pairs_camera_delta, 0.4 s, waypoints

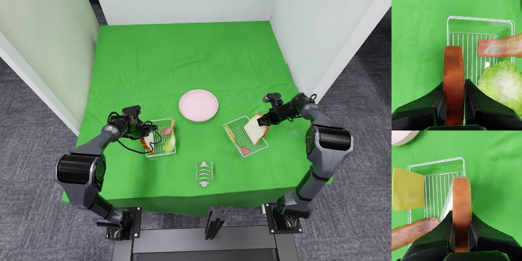R 300 -34 983, -40 29 87, 87 -16 46, 15. L -231 17 959, 9 19 98, 98 -20 -5, 20. Camera 933, -1 -52 -86

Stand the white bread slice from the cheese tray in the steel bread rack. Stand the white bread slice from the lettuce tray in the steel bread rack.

R: position x=-19 y=-26 z=-79 rotation rx=-1.5 ry=+11.8 rz=+4.0 grip=-2 | L: position x=+15 y=-41 z=-92 rotation rx=-0.3 ry=+0.1 rz=+7.3 grip=-1
